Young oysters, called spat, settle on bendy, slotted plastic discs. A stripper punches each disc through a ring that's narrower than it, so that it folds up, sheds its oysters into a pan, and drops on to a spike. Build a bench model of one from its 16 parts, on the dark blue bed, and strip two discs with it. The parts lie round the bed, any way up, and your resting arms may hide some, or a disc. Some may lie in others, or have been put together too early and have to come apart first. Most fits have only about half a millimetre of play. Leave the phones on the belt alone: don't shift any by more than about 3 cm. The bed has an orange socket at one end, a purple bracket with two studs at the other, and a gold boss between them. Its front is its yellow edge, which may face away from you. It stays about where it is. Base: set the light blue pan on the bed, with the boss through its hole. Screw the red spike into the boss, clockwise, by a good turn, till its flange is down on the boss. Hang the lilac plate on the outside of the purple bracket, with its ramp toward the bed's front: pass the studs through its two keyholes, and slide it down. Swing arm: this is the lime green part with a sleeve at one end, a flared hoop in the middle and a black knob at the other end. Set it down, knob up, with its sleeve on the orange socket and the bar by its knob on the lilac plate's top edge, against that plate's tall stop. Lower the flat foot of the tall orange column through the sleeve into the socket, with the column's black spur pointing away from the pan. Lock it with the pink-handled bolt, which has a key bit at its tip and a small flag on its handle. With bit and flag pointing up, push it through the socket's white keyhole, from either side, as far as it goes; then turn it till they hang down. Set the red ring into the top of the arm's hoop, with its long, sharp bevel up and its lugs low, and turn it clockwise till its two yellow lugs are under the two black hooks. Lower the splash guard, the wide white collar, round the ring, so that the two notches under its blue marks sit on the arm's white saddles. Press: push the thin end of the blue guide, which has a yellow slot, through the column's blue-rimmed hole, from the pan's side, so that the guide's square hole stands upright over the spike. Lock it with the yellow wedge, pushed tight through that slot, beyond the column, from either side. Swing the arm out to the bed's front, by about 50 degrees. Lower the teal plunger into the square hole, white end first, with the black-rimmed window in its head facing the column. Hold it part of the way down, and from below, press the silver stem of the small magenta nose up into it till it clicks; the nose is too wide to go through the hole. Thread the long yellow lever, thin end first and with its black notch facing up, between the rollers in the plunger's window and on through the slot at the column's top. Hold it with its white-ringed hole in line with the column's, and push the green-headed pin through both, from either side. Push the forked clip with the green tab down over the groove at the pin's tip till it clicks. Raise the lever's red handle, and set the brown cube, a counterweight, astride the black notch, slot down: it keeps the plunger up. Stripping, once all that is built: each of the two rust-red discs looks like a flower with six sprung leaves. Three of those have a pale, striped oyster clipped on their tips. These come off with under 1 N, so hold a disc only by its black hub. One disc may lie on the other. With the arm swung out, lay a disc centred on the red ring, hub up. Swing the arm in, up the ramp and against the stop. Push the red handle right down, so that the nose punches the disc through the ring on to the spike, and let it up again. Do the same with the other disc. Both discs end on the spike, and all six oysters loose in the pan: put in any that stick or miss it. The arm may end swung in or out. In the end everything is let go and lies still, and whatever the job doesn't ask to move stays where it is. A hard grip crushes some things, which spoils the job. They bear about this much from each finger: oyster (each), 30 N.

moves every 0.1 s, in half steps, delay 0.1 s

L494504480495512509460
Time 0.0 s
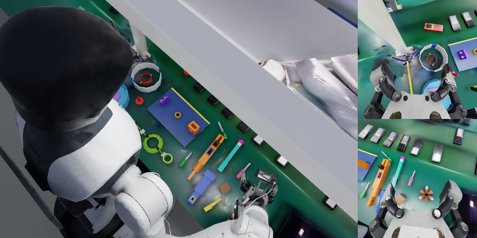C569 R580741278534560572590500457121e485723213 L440734423570559541549503413121e358721333

L487508461491526519460
L483510457494530524460
L483512457494530524460
L483514457494530524470e435450557
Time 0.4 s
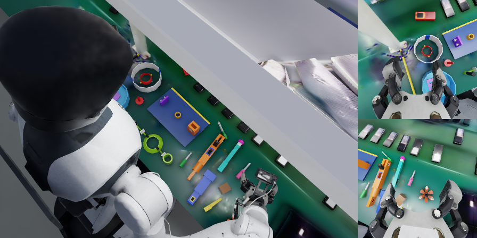C569 R580741278534560572590500457121e485723213 L438737414567571523530502405063e351716340

L482516458495530526484e430438563
L480522454495530528500
L483522454497530527500
L487520455498532526500e460436561
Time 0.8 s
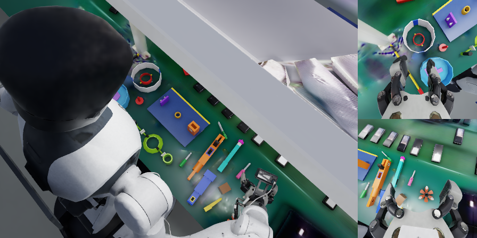C569 R580741278534560572590500457121e485723213 L434740405555583507509502400047e341706352

L486522457498532526500e458424571
L482526455499530527500
L483526454501530525500
L486524454504532525500e489432567
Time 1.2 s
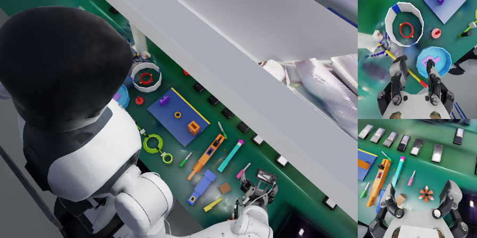C569 R580741278534560572590500457121e485723213 L431745396539592496487502401047e336694365

L486524457505532524500e494418579
L480528457505532527500
L483528457505530527500
L486528459508530524500e536418591
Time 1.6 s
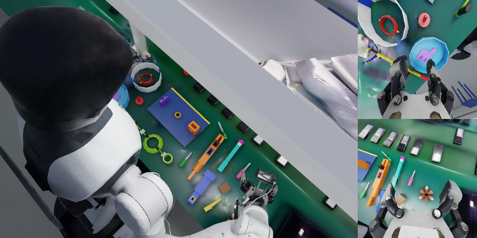C569 R580741278534560572590500457121e485723213 L428750388521598493466501406047e338682379

L486528462511532524500e548420592
L480530462512534525500
L486530465514532524500
L499530460511532518500
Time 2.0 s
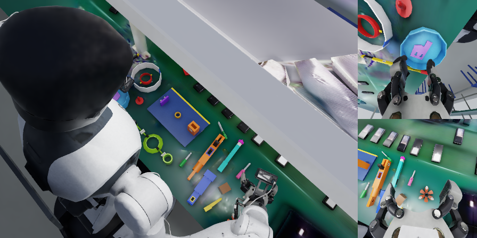C569 R580741278534560572590500457121e485723213 L423757381502600500446501416047e346677390

L502532460510532515500e555528535
L501518476507518510500e541490541
L495518487509518511500
L495522487512520511500
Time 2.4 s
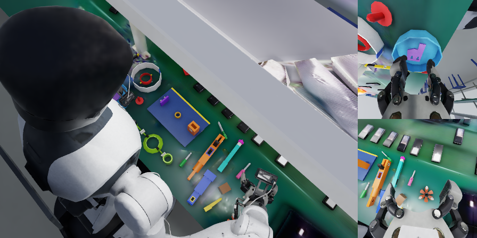C569 R580741278534560572590500457121e485723213 L423762376493600506433500426047e354684395

L495522485512518511500
L498512493507512507500
L501510499506510505500
L500512497506510505500
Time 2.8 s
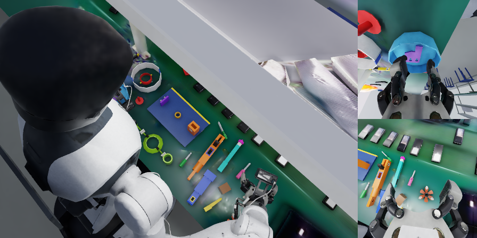C569 R580741278534560572590500457121e485723213 L422765373488598513426500432047e363682401

L500512497506510505500
L499510499506508503500
L499510499506508503500
L497510494504508504500e539490517
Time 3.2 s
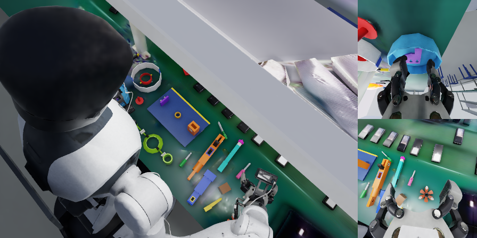C569 R580741278534560572590500457121e485723213 L421768372486598517422500437047e370681405

L500508497504508504500
L501506501504506504500
L500504500e520496508
hold
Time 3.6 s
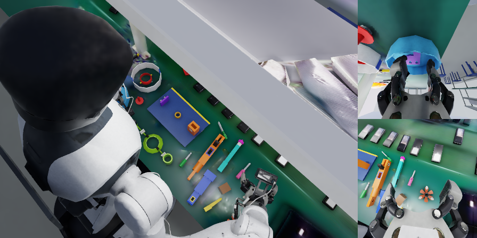C569 R580741278534560572590500457121e485723213 L421769372484597520420500440047e375680407

hold
hold
hold
L501514501
L500526506
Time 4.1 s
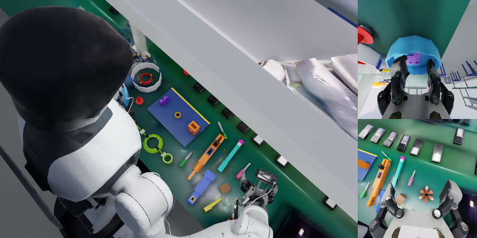C569 R580741278534560572590500457121e485723213 L422770372485597520420500440047e376680407

L497524506
L494520503e513490507
L496518502e517486508
L499514507
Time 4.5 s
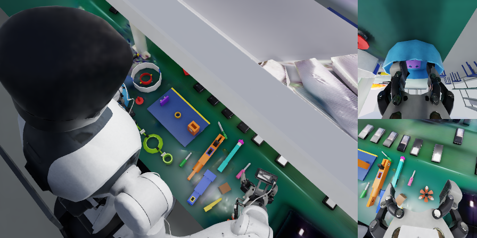C569 R580741278534560572590500457121e485723213 L421774372484597520420499440047e378680407

L499508504
L499508501
L499510501e513488507
L497512503e517486508
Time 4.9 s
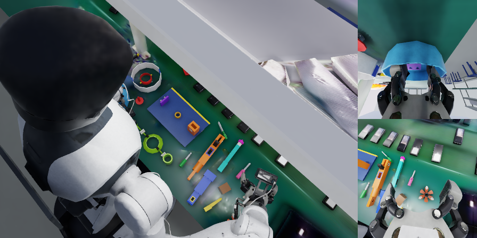C569 R580741278534560572590500457121e485723213 L421776373484597520420499440047e380679408

L499510507
L499508504
hold
hold
